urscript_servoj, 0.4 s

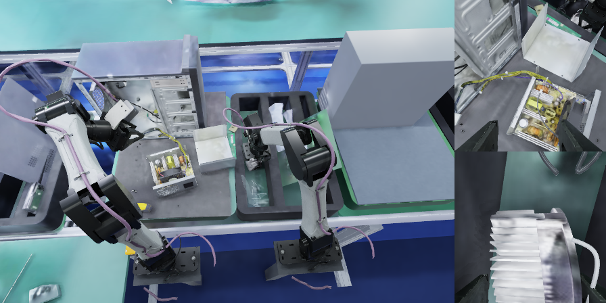R joints 19 122 71 -25 2 9, 396 -100 87, 23 5 -97, 16 -99 -1, 56. L joints 30 95 97 -84 45 79, 330 286 391, 43 -57 -70, -79 -62 1, 39. Camera -111 38 1001, 50 -3 -86, -6 -100 0
servoj([0.3311, 2.1369, 1.2364, -0.4355, 0.0333, 0.1599]) # right
rq_move(97) # right
servoj([0.5303, 1.6666, 1.6873, -1.4671, 0.7874, 1.3812]) # left
rq_move(144) # left

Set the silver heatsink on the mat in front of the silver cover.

servoj([0.3322, 2.0501, 1.3529, -0.7173, 0.0365, 0.1644]) # right
rq_move(126) # right
rq_move(141) # left
